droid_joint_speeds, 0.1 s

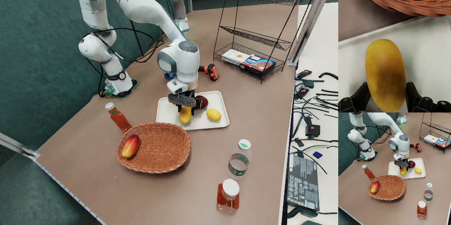R joints 7 27 -16 -119 5 140 72, 541 -89 39, -13 -5 -99, -98 -14 13, 56. Camera 824 -542 635, -46 51 -73, 86 46 -21

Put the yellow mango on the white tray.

[0.02, 0.01, -0.02, 0.02, 0.01, -0.03, 0.01, 0.78]
